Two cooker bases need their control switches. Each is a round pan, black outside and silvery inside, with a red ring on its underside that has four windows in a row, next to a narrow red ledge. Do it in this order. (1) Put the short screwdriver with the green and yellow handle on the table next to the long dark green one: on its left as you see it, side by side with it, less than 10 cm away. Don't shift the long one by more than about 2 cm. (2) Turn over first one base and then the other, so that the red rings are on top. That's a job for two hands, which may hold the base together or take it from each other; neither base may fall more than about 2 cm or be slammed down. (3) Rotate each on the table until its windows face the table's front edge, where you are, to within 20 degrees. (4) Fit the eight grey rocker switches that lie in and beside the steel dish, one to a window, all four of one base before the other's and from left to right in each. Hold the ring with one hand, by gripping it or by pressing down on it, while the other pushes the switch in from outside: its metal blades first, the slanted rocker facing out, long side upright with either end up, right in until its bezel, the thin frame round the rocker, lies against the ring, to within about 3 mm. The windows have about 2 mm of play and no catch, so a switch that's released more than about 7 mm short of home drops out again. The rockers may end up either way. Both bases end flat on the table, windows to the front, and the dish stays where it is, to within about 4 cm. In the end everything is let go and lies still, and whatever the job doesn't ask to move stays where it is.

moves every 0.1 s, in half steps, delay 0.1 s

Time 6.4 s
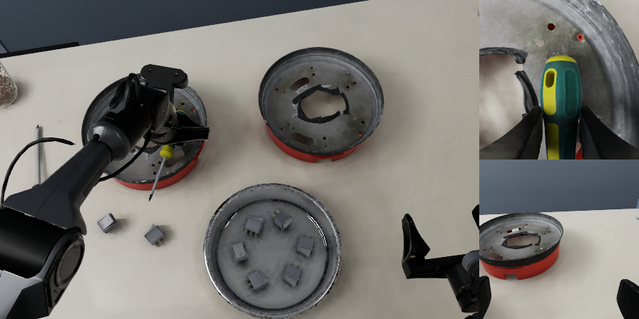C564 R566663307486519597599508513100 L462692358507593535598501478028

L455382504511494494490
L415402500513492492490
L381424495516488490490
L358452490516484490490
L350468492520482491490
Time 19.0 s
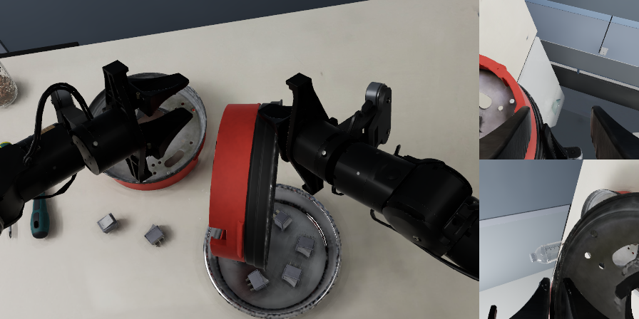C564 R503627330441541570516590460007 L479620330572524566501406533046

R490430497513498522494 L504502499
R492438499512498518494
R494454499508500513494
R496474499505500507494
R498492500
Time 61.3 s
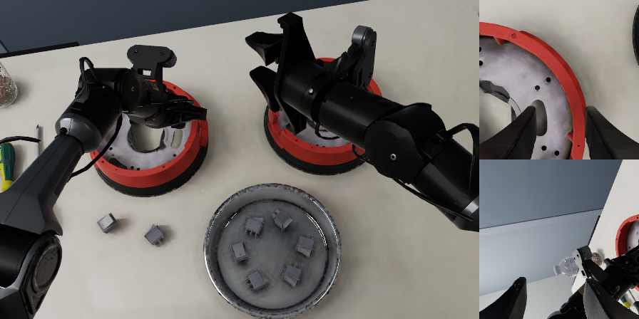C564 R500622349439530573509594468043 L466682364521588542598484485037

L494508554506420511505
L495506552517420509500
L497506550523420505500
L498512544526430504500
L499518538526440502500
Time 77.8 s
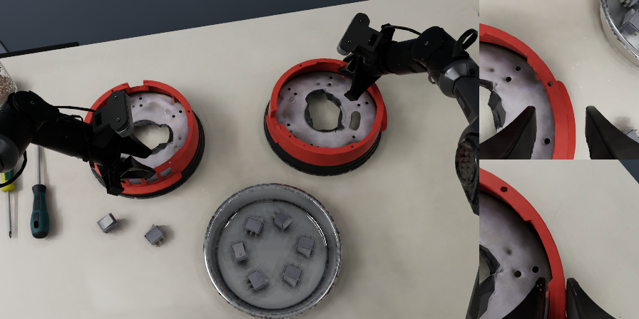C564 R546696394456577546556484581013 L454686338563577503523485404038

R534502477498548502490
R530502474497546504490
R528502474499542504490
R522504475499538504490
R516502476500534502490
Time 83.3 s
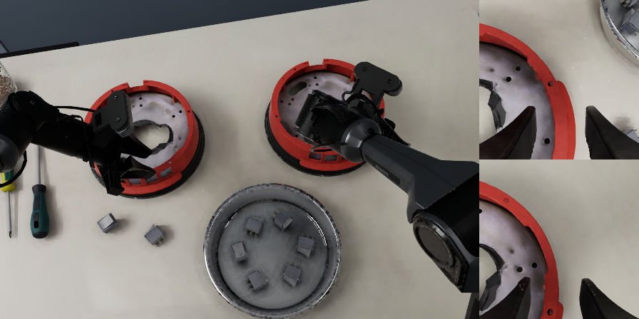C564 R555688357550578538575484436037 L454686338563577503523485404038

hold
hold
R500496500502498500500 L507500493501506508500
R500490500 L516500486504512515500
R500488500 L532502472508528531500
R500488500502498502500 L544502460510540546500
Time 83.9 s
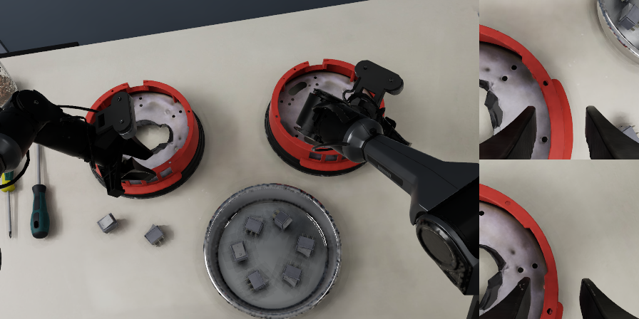C564 R555687357549578539575485436037 L456685335558582500518487402038

R500492500 L551502453516548557500
L554502451519550561500
L551502453525552562500
R502504498 L551502453528552561500
R502504498 L549502455532554559500
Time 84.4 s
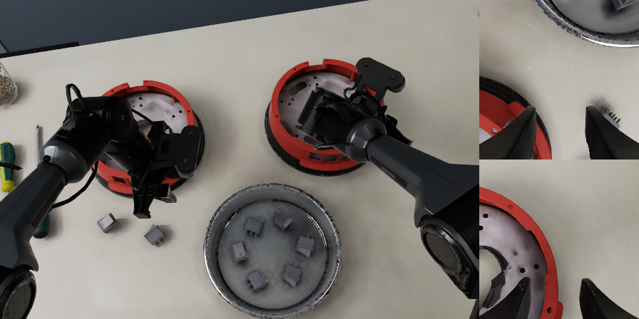C564 R555685357548578540576486436037 L468685323518598496481499402038

L547504452532556557500
L545504452534556555500
L547502454537558552500
L549500455540558548500
L551498457542560546500
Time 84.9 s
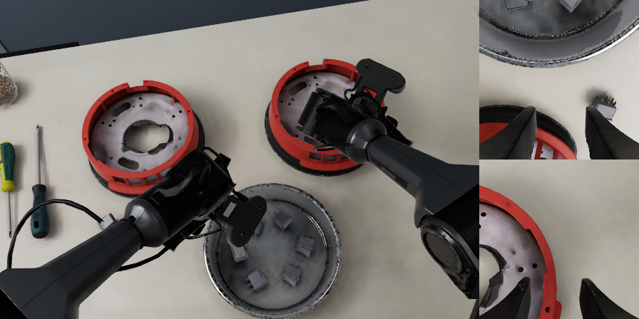C564 R555686356548578540576486436037 L478685312481596519442504419038

L551498457542562542500
L551498457543564539500
L550500459544564535500
L552504463542564530500
L542520476533550523500
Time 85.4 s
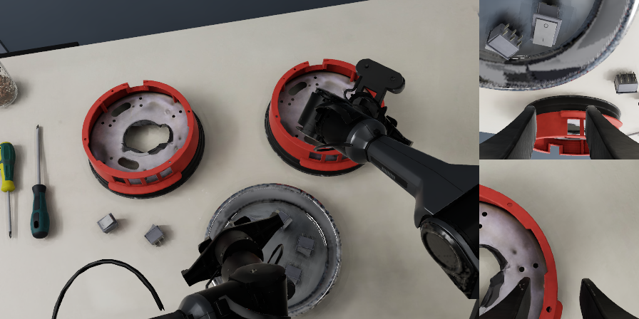C564 R555686357548578540576486436037 L488684303473578556411503454038

L532536488524538516500
L516544498511522510500
L505548505503510507500
L501534504501504504500
L500524502
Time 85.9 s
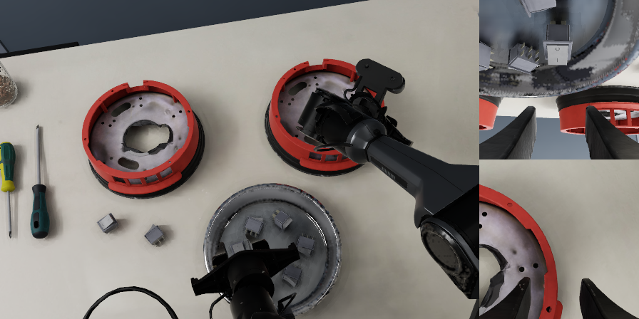C564 R555686357548578540576486436037 L492689302478571567405501468038

L500518500
L498516500497504504500
L498516498497504504500
L498516498497506504500
L498514498499504504500
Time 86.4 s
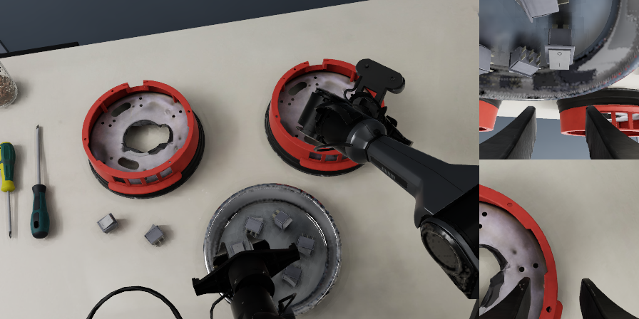C564 R555686357548578540576486436037 L491690302479571567405501468038

L500508500
hold
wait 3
L502508500
L504516503
L503530505
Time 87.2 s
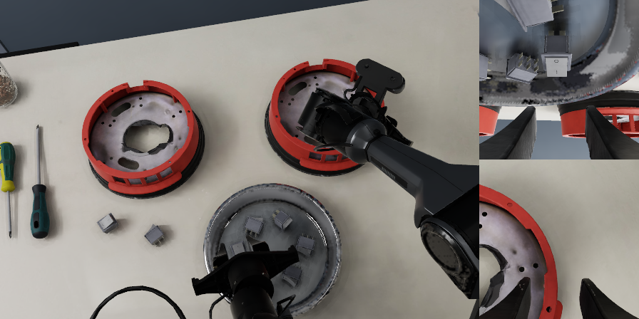C564 R555686357548578540576486436037 L491692302478571567405500469038

L505540507
L503546508
L499546510
L497536510
L495526509
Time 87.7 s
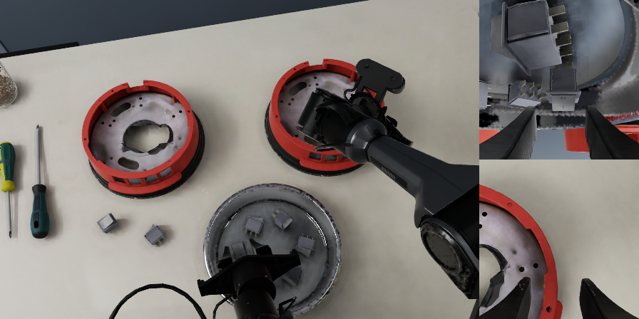C564 R555686357548578540576486436037 L492701303479571568404500470038

L497514506
L497506504
L493504503
L493504503
L494504501
L494504501
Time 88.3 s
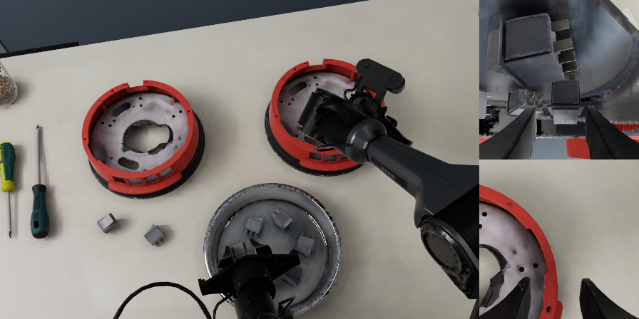C564 R555686357548578540576486436037 L493702304480571568405501470038

L494504501500498502462
L494504501500500502462
L496504501500500502477
L496502501500500502477
L496502499500500502477
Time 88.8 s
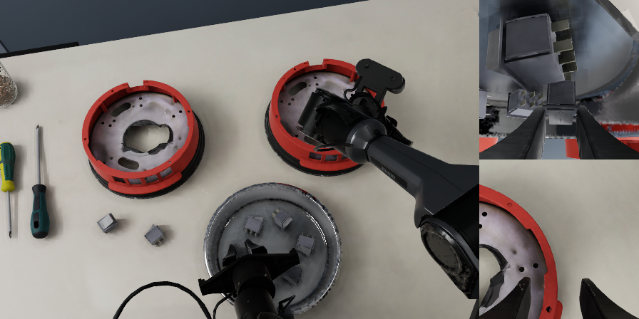C564 R555686357548578540576486436037 L493702304480571568405501470024

R481500505496490501500 L496490499
R462500511493482505500 L496476499
R416498522486460512493 L490446501501498496490
R374498532483442520493 L484418502499496490490
R343502540481428521489 L471406506501486466490
R331506540481420521492 L460410508500480445490
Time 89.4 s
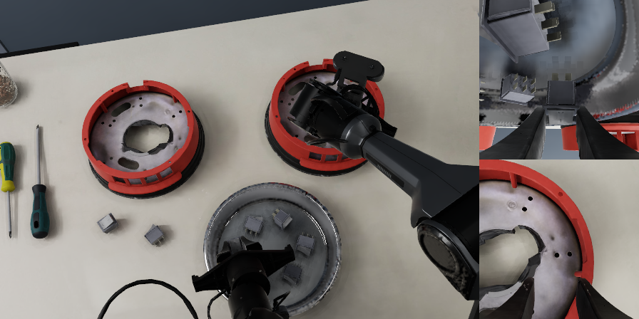C564 R539684361530585544591489460027 L489694305481572567405504468024

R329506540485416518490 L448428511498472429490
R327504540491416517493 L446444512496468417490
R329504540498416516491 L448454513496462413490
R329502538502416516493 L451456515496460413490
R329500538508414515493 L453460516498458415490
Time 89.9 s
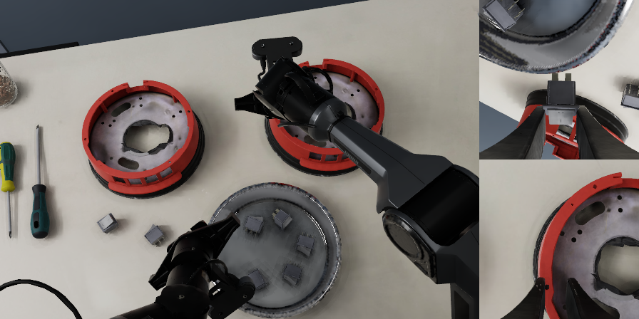C564 R505685369492589544598500518011 L473686307501579562430544445024

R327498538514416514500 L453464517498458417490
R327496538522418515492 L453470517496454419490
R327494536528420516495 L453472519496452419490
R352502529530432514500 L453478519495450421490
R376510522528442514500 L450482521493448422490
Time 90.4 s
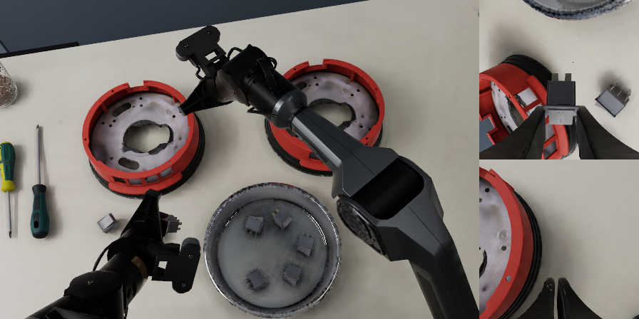C564 R471686376459582541573503568000 L458685311518577561484564425024

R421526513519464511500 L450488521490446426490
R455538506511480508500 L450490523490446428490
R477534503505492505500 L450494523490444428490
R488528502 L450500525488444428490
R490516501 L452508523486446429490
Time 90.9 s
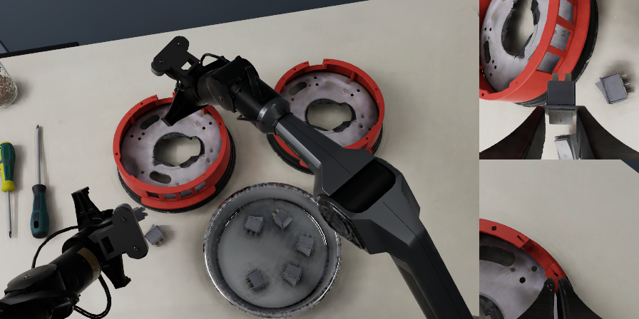C564 R462691378449576540561499579000 L443688314526573563546549425024

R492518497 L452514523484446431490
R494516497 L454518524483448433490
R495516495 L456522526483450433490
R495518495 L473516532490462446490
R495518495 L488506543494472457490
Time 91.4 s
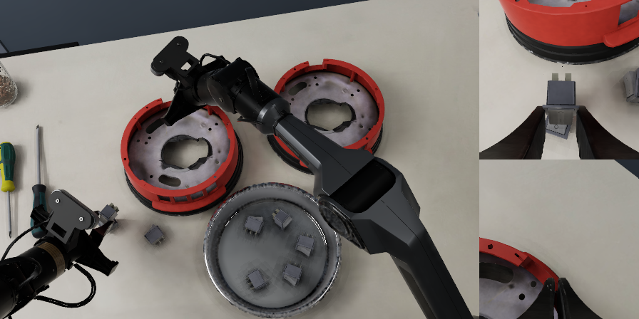C564 R462691378449575541561499579000 L431698316532572562585507448024

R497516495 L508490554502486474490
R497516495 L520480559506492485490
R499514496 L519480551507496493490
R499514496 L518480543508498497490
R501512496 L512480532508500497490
